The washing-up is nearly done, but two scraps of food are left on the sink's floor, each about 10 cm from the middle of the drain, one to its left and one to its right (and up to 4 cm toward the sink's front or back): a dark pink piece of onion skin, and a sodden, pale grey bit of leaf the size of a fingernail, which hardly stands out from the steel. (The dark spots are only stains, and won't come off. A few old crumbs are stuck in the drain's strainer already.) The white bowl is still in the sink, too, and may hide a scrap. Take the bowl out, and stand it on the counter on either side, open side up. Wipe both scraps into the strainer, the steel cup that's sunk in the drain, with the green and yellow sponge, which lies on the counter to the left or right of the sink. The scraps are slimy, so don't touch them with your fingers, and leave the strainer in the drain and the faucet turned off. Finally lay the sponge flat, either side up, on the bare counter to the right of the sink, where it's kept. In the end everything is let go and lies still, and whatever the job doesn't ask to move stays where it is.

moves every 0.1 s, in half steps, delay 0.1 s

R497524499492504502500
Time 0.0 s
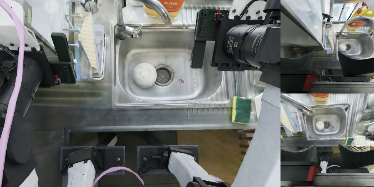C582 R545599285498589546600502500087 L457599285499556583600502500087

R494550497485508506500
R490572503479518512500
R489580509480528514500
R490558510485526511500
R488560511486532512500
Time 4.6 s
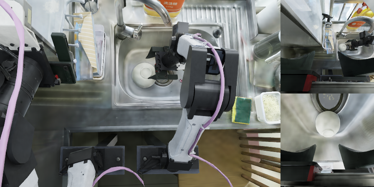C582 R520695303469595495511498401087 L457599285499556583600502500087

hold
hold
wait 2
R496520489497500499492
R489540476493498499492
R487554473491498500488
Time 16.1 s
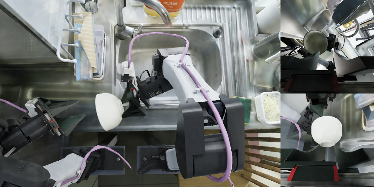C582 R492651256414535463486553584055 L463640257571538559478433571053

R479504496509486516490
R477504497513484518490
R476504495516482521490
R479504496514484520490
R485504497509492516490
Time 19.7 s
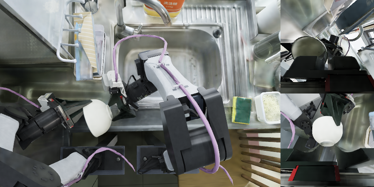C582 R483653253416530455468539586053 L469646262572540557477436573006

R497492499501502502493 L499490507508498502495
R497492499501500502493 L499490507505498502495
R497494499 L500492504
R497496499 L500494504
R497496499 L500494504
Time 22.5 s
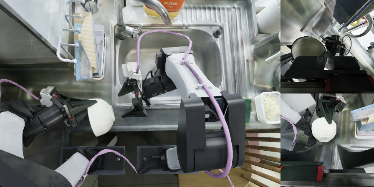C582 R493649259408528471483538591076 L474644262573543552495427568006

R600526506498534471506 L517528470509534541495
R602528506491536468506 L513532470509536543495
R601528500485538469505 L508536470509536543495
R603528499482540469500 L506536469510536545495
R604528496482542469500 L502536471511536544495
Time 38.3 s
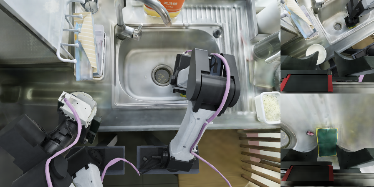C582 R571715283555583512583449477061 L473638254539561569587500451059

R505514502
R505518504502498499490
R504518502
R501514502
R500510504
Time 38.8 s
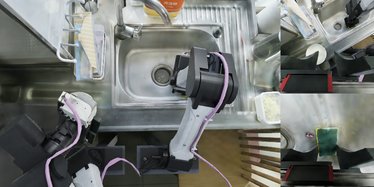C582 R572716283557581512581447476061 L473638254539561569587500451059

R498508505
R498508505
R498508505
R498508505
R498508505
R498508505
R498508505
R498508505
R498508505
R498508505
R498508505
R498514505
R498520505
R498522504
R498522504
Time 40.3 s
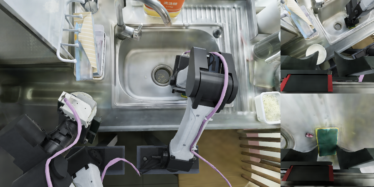C582 R572717283557581513581446477061 L473638254539561569587500451059

R498522504
R498522504
R498522504
R498522504
R498522504
R498522504
R498522504
R498522504
R498522504
R496522505
R498522504
R498522504
R496528505
R496534505
R498534504
R493532492498500508490
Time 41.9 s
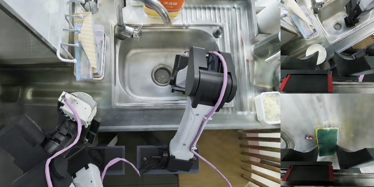C582 R573716285560579515580444476061 L473638254539561569587500451059

R487534482495500512490
R487534482495500512490
R487534482495500512490
R486534480495500512490
R488534479495500512490
R486534480495500512490
R486534480495502512490
R488534479495502512490
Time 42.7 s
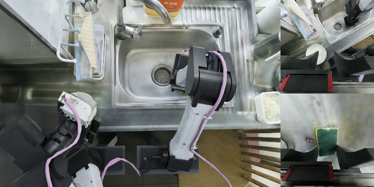C582 R573716286560578516579444477061 L473638254539561569587500451059

R488534479495502512490
R486534480495502512490
R486534480495502512490
R486534480495502512490
R486538480495502512490
R486544480495502512490
R486544480495502512490
R500500500500500500490
R500500500
R498492497
R497492495
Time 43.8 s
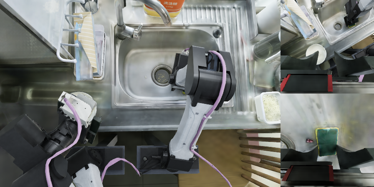C582 R574716287561578516579443476061 L473638254539561569587500451059

R492488491
R485482486498496504490
R483482478496494505490
R481484474494492506490
R482486476495492507490
R482492485495490507490
R482498492495486507490
R482502496495484507490
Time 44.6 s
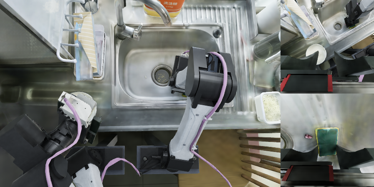C582 R573716284560579515580444478061 L473638254539561569587500451059

R481502495495486507490
R483502491495490507490
R484500488495492507490
R484500488496492505490
R486500487496492505490
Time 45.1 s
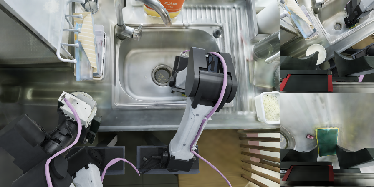C582 R572716285558580517581445481061 L473638254539561569587500451059

R486500487496494505490
R487498489496494505490
R488498491496496505490
R490498494498496504490
R496498500
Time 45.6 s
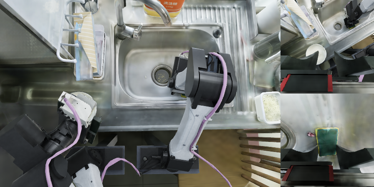C582 R571717284556581517583446483061 L473638254539561569587500451059

hold
hold
hold
hold
hold
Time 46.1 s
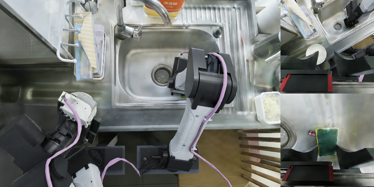C582 R571717283555582517583447485061 L473638254539561569587500451059

R491500508502498499490
R480500514
R463502523502496499490
R453502536506496499490
R446504542509500500490
R445508540509504500490
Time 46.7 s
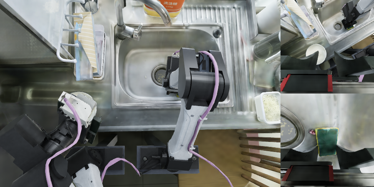C582 R563717285554582518584447491061 L473638254539561569587500451059

R447510540509508500490
R451512535508512498490
R453514531508512498490
R455512530509512495490
R455510530509512495490
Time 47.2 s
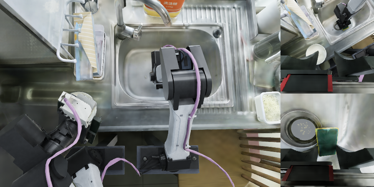C582 R551717290551584519586449492061 L473638254539561569587500451059

R455510530509512492490
R466486526512514493490
R479464519512516493490
R492448498510514497490
R494434494514510501490
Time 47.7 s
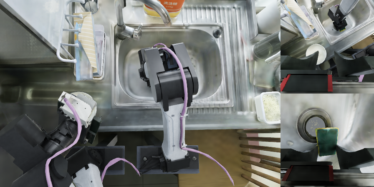C582 R542715289552584514585449491061 L473638254539561569587500451059

R487444485517504513490
R478466473511498524490
R463488484510492534490
R449494504514488540490
R440492520516484544490
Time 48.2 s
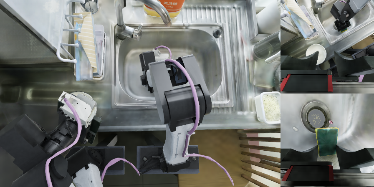C582 R537707285538590522593464489061 L473638254539561569587500451059

R437492522515484547490
R436492520513482548490
R435492516511480547490
R433490512509480548490
R433488512509480548490
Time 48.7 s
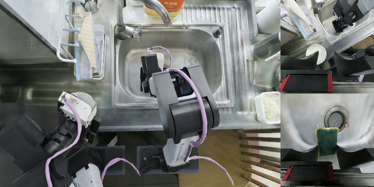C582 R525706286509594532600491498061 L473638254539561569587500451059

R436496509508482542490
R440504504505484536490
R448508502502486529490
R465512499500490521490
R474520499499494514490
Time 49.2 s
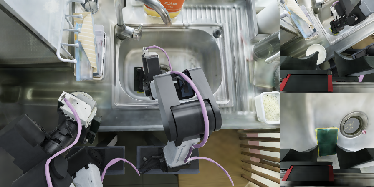C582 R513705288482591536598516508061 L473638254539561569587500451059

R478526498499496510490
R481526499498498505490
R482524501498498505490
R484522504
R484520509501502506490
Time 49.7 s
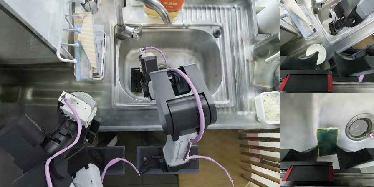C582 R510707288477591536597520512061 L473638254539561569587500451059

R483520514501502506490
R486516512
R491514512
R493508516
R494508517
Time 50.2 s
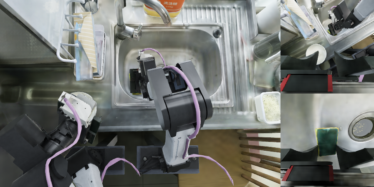C582 R508709287475590535597522512061 L473638254539561569587500451059

R494508517
R494508517
R494506515
R497502511
R498500505
hold
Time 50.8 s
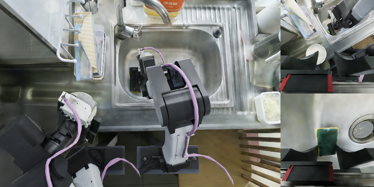C582 R507710289475590536597523511061 L473638254539561569587500451059

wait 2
R496508509500496500490
R490514519497494499490
R494522506495492498490
R500524488491490496490
R505526472488490495490
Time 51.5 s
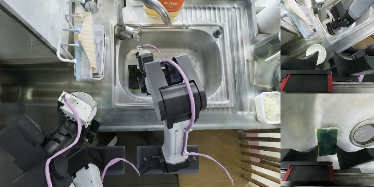C582 R506713291474590534597523512061 L473638254539561569587500451059

R506524474489490497490
R504516482494492497490
R502514492496492498490
R502516496499494498490
R502518499
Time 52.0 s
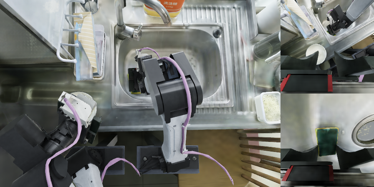C582 R506717289474592529596523514061 L473638254539561569587500451059

R502518499502496499490
R501514502
R503512501
R503508501
R503508501
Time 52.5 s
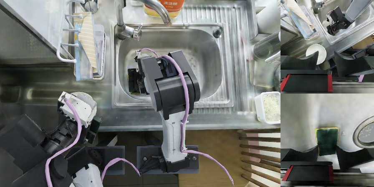C582 R506718289473592530596523514061 L473638254539561569587500451059

R503508498
R503506498
R503506498
R503506498
R503504498
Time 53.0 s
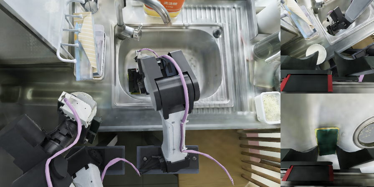C582 R506719289473592530596523515061 L473638254538561569587500451059

R502504499
R503504501
hold
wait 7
R503496517501500497490
R499490535502500496490
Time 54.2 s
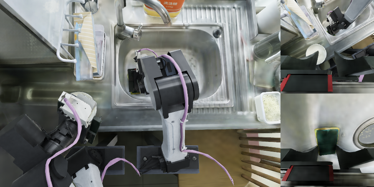C582 R506719289473592530596523516061 L473638254538561569587500451059

R525496525496504493490
R551504508491508492490
R567508497486506492490
R576510496489506493490
R573510500491502496490
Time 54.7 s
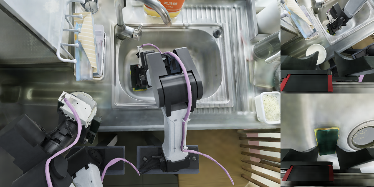C582 R512719293476594526597521514061 L473638254538561569587500451059

R571510499491500496490
R574508497493500495490
R578508492494502494490
R583508492495504491490
R584508494495504491490
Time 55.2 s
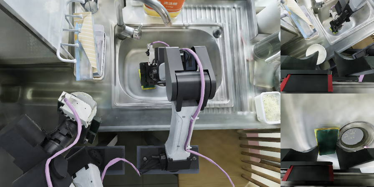C582 R520720295473594523596524515061 L473638254538561569587500451059

R571484499500502491490
R559458503502500492490
R544442505503500489490
R534426520506502487490
R538432522504510479490
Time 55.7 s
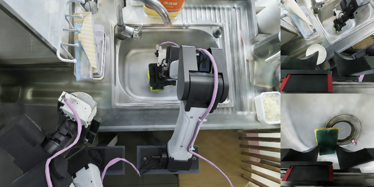C582 R530716293478596518597520515061 L473638254538561569587500451059

R546446513498516471490
R556458510496524465490
R564460512496532461490
R565456518499536457490
R566454523501536453490
